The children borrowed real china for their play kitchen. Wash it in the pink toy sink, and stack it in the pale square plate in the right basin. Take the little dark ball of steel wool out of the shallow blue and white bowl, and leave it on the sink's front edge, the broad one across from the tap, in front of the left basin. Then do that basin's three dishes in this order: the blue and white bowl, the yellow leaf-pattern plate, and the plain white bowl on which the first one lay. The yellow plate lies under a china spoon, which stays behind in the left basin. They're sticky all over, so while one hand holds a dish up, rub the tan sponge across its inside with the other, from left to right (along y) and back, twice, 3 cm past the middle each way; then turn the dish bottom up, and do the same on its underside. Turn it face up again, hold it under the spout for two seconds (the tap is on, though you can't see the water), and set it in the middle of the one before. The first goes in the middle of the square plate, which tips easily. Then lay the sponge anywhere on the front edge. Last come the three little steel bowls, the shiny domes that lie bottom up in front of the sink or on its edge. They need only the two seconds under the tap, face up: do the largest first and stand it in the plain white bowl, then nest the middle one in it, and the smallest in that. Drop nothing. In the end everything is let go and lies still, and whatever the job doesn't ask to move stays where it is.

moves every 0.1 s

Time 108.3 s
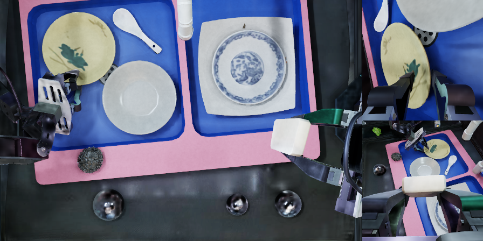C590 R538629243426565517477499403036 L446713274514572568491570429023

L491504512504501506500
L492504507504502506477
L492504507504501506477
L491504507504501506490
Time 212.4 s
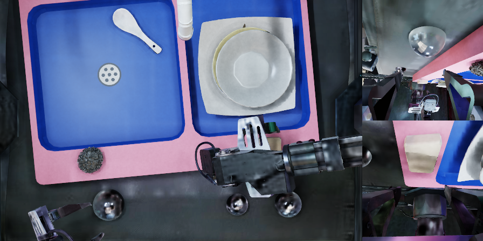C590 R555694233560580508514499401061 L458701195573561529462501592061

R499495500 L502512510504499500500
R499495500 L502509512504498499500
R499495500 L501507512504498499500
R499495500 L502507511504498499500
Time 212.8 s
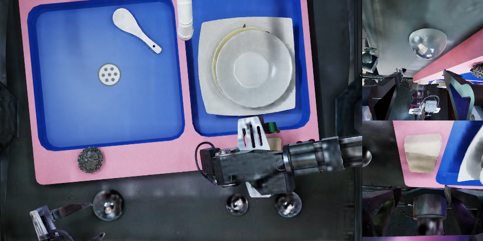C590 R555694233560580508514499401061 L458702194573561529462501593061

R499495499 L501506511504498500500
R499495500 L501507511504498500500
R499496499 L501506511504498500500
R499496500 L501506511503498500500
R500496500 L502506511503498499500
R499496500 L501506511503498500500
R500497499 L501506511504498500500
R499497499 L501506511504498500500
R499497500 L502506511503498499500
R499497499 L502506511503499499500
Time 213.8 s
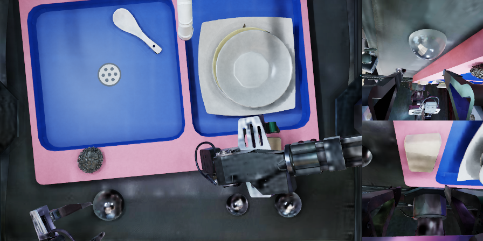C590 R555694233559580507514499401061 L458702195573561529462501593061

R500497500 L502506511504499500500
R499497499 L502505511504498500500
R500497500 L502505511504498500500
R500497499 L502505510503498499500
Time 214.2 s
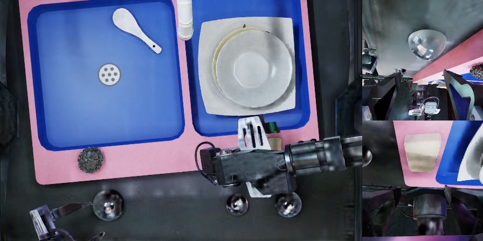C590 R555694233559580507514499401061 L458702195573561529462501593061

R499497499 L502505510503498499500
R499497500 L502505510504498499500
R499497500 L502505511504498500500
R499497499 L502505510503498500500
R499497499 L502505509503498499500
R499497500 L502505510503498499500
R500498499 L502505510503498500500
R500497500 L502505509503499500500
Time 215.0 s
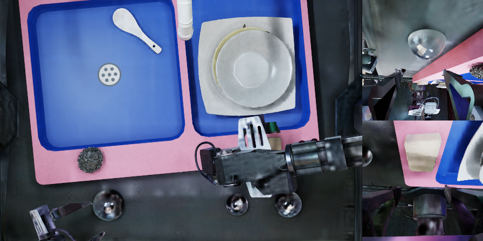C590 R555694233559580507514499401061 L458702195573561530462501593061

L502505510503498499500
L502505510503498499500
L502504510503498499500
L502505511503498499500
L502505511504498500500
L502505511504498500500
L502505511503498500500
L502504510503498499500
L502505510503498499500
R497496501499495502500 L504508511503499499500
R494491501498490504500 L506513515504498499500
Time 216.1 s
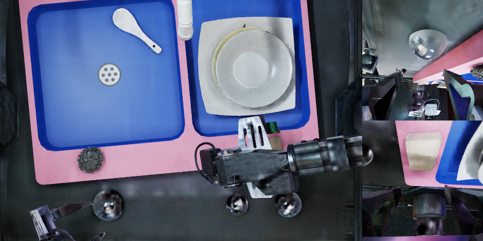C590 R554692233558581508516498401061 L459702195574561529462501593061

R492485502496484506496 L509523519504498500500
R491482501496480507500 L512530522504498500500
R490480499495478508494 L510532521504498500500
R489480499495478508500 L507530518504498500500
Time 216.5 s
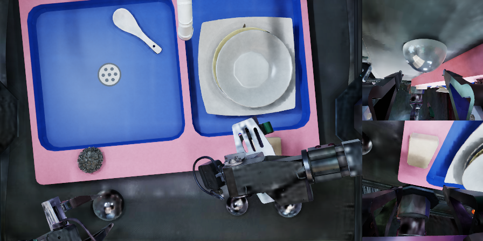C590 R551686234548587514538494408056 L462710198574561530462501592061

R490480499495478508495 L505525514504499500500
R490480499495478508500 L504522514504499500500
R490481500495478508495 L503515514504499500500
R488481499495478508500 L501510514504499500500
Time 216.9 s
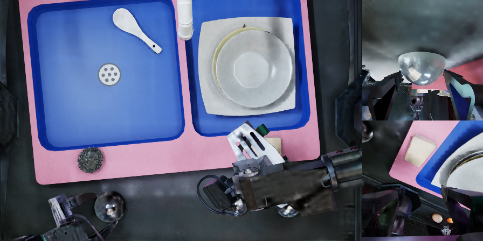C590 R548678235535592519561493421050 L463714198574560529463501593062

R488481499496478508495 L500508513503498500500
R488481498495478508500 L500508513503498501500
R489481498495478508500 L499509514504498501494
R488481498495478509500 L499508514503498501494
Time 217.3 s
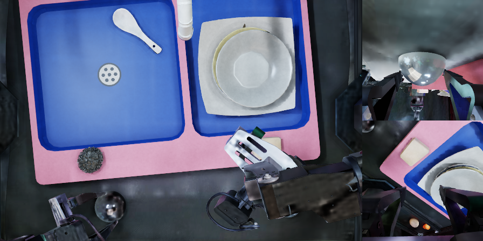C590 R544671235521596520580495440047 L463714198574560529463501593062

R488481498495478509494 L499508514503498500494
R487481497495478508494 L499509515504497501504
R488481498495478508494 L499508514503497501500
R487482499495479508500 L499509514503497501500
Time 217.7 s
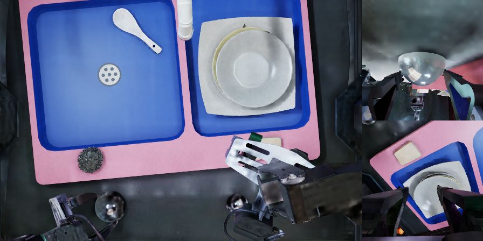C590 R541664235506598517593500464039 L463714198575560529463501593061

R487481499495479508495 L500502514503497501500
R487482500495480508500 L499494514503497501500
R488483501495482507495 L500481515504498500500
R489485499495483507500 L503467515503498498500
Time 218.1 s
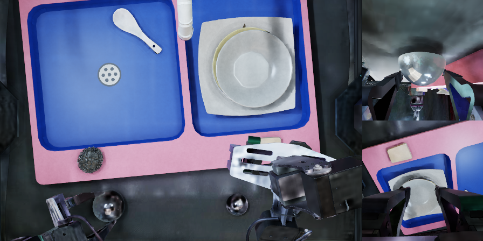C590 R538657236494599511599508488034 L463710199574561530463499593061

R490489500496487505500 L504467515503497497500
R490489499496486505500 L512472523504497492500
R490488499496485505500 L519475530507497487500
R490489499496487505500 L519480532507498487500
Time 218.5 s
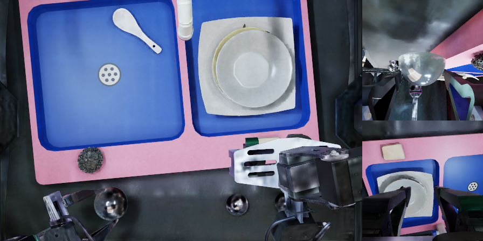C590 R535652236486599504599514505033 L467700204579553533462500592061

R491491500497489504495 L519480534508498486500
R492491499497489504495 L521479535508498484500
R492493499497491504500 L519481533508498485500
R494497498498495502500 L519481534508499485500
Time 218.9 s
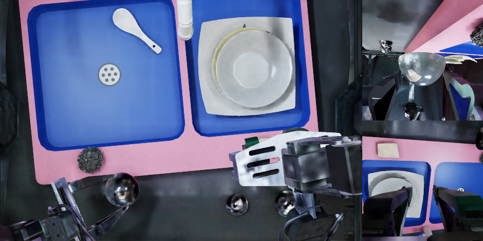C590 R534648237481598499597519516028 L473692212586536536461500592061

R495500498 L520479535509499484500
R496502498 L518481532508499486500
R497503499 L518481532508498485500
R497503499 L518480533508499484500
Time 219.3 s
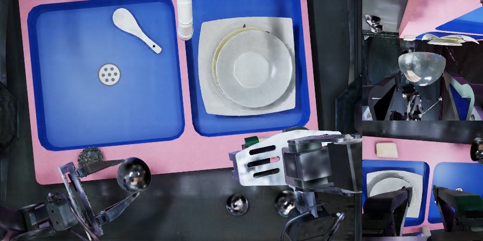C590 R533648237480598499597520516028 L480684221591517539461501592061

R497504498 L516484531508499486500
R497503498 L517485532509499487500
R497504499 L518485532509499486500
R497504499 L516486530508499487500
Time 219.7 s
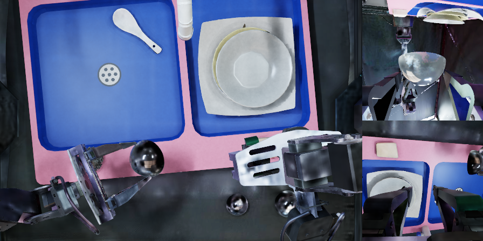C590 R533648237480598499597520516028 L487676231592498540460501592061

R497503499 L516486531509499487500
R497503498 L517485531509499486500
R497503499 L515488528508499488500
R497503498 L515487529507499487500
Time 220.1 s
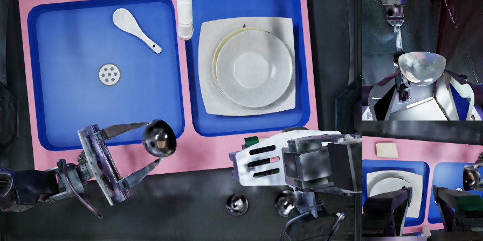C590 R533648237480598499597520516028 L493669240589480540459500591061

R496503498 L517483527507500485500
R497503498 L516485525507500486500
R497504498 L517485527507500487500
R497503499 L518483526507500485500
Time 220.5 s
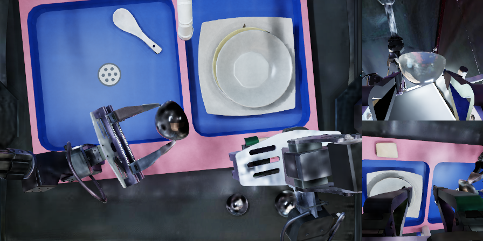C590 R533648237480598499597520516028 L499662248584461538459499591061

R497503499 L517485526506500487500
R497503499 L514488523505500488500
R497504498 L512490519504501490500
R497504498 L510492517504501491500
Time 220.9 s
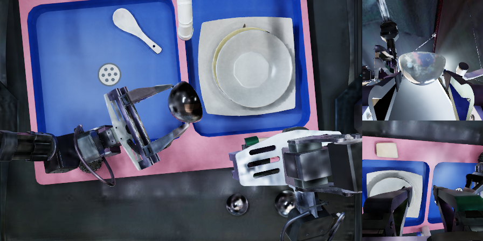C590 R533648237480598499597520516028 L504655255577447535458499591061

R497504498 L509494515503500493500
R497504498 L507497513502500494500
R497504499 L505499510501500496500
R497503499 L503501508501501497500
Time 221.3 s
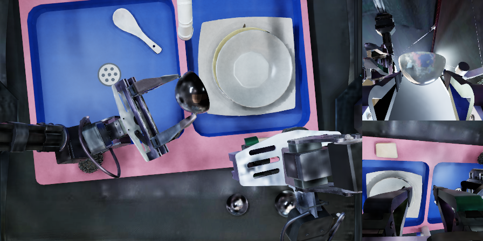C590 R533648237480598499597520516028 L507652259573441534458500591061

R497503500 L504502508501501497500
R498503498 L503502509501500497500
R498503499 L503502510501500497500
R498503499 L503501510501500497500
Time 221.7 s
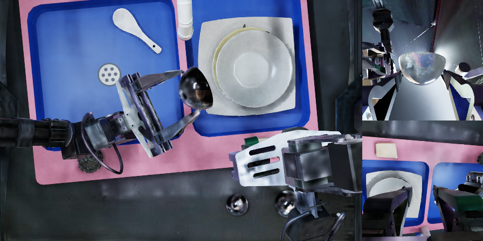C590 R533648236480598499597520517028 L508651260571437532458500591061

R497504499 L502503507517487505500
R498504498 L501505506533473513500
R498504499 L500506504542465517500
R498504499 L499506503543464518500
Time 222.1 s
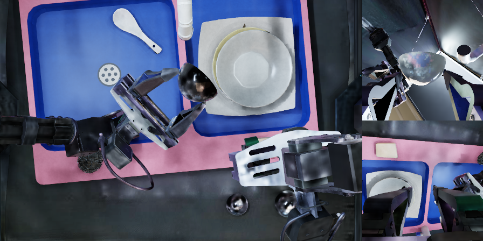C590 R533648236480598499597520517028 L508650262570436531434458563061

R497504499 L499505503543464518500
R498503499 L499506503543464518500
R497504498 L500506503543464518500
R497504499 L500505503543464518500
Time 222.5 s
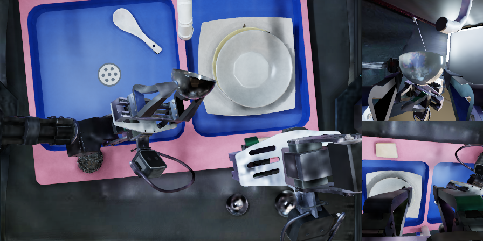C590 R533648236480598499597520517028 L508650262572437529435424494061

R498504499 L499505504543464517500
R498504499 L499506504542464518500
R498504499 L499505505542464517500
R498503499 L499505505542464517500
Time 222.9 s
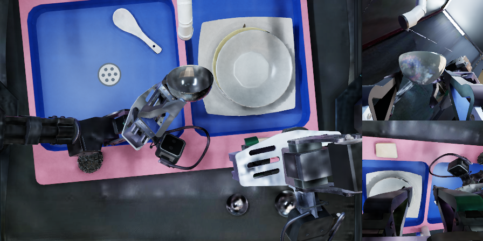C590 R533648236480598499597520517028 L508649261573438529473435429061

R498503499 L499505505543464517500
R498504499 L498504505543464517500
R498504499 L498504505543463517500
R498504499 L498505505543463517500
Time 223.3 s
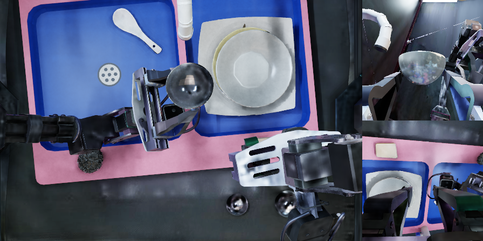C590 R533648236480598499596520517028 L508649261573439530526484405061

R498504499 L498505505526477511500
R498504499 L498506505510491504500
R498503499 L498505505
R498504499 L499505504
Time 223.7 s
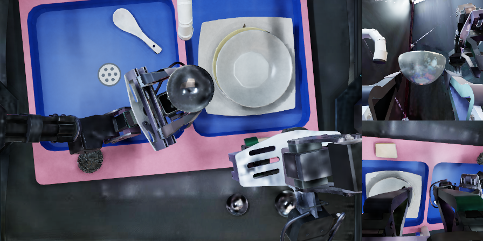C590 R533648236480598499596520517028 L508649261573439531540501408061

R498504499 L498505504
R498504499 L498505504
R498504499 L498505505
R498504499 L498505504
R498504499 L498505504
R498504500 L499504503
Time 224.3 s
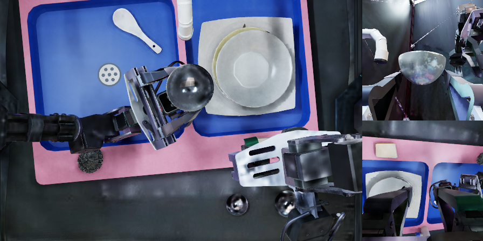C590 R533648236480598499596520517028 L508649262573439531540501408061

R498504499 L499504503
R499504500 L498503503
R498504499 L499504503
R498504499 L499503503
R498504499 L499504502
R499504500 L499504502
R499504499 L499502502
R498504499 L499504502
R498504499 L498503503
R498503500 L498503502
R499504500 L498505507500499500500
R499503500 L498507513500498501500
R499504500 L497511526500495500500
R498503500 L496514536500493500500
R499503499 L497512530499494500500
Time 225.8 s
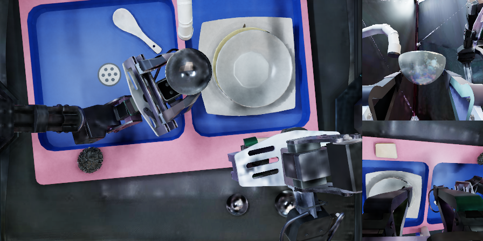C590 R533648236480598498596520517028 L507652270571439535546502411061

R499503499 L496511532499494500500
R499502500 L496513534499493499500
R498502499 L497510528500494499500
R499503500 L497508523500496499500
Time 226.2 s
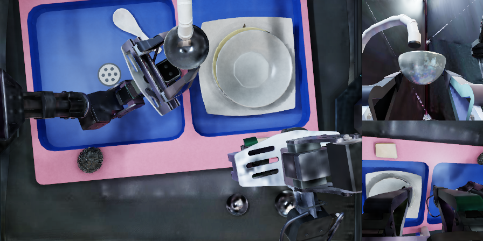C590 R533648236480598498596520517028 L506656279568439541553502415061

R498503500 L497507516499497499500
R499503499 L498504510
R498503500 L498504505
R498502499 L498503503
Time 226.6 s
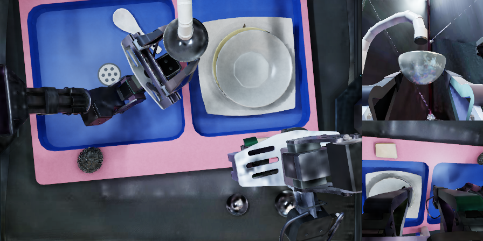C590 R533648236480598498597520517028 L506657282567439543555502416061

R499503499 L498502502
R499503500 L498503503
R499502499 L498502503
R499503499 L498502503
R499502499 L498502502
R499503500 L498502502
R499502500 L498502502
R498503499 L498502502
R499502499 L498503502
R499503500 L498501502
R499502500 L498502502
R499503500 L498502503
R499503499 L498502502
R499503499 L498503502
R499502499 L498502503
R499503500 L498503502
R499502500 L498502502
R499503500 L498501503
R499502500 L498502502
R499503500 L498502503
R499502499 L498502502
R495501506 L498500497500502500500
R491500513 L499498492500503500500
R485498525 L499495483500505500500
R481496532 L499492474499507500500
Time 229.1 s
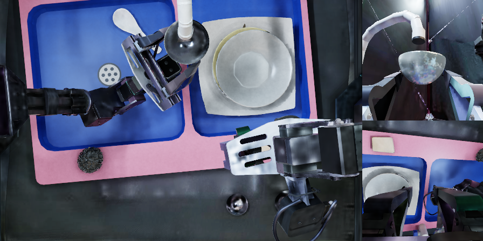C590 R529647242480598498596520518028 L507656280568440541553502415061

R479496535 L500488466499509499500
R480495536 L499488466500508499500
R480496535 L499488469500508499500
R480496535 L498488471500507500500
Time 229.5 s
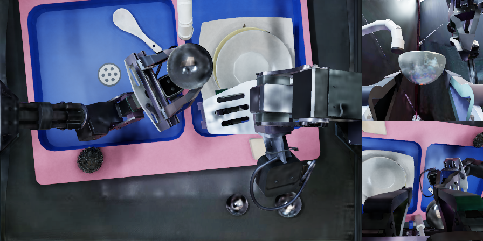C590 R522645255480598499596520517028 L508653269571439535545502411061

R485498524 L497491479500505500500
R487503520 L497492482500505499500
R486505516 L497494487500504500500
R488505516 L497495489500503500500
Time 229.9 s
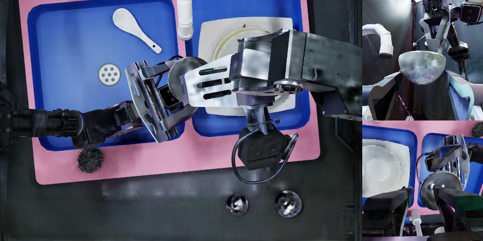C590 R518645261480598499596520517028 L508651265573440532542502409061

R492510510 L497495491
R495513503 L497497495
R496515500 L496497497
R499516499 L496497498
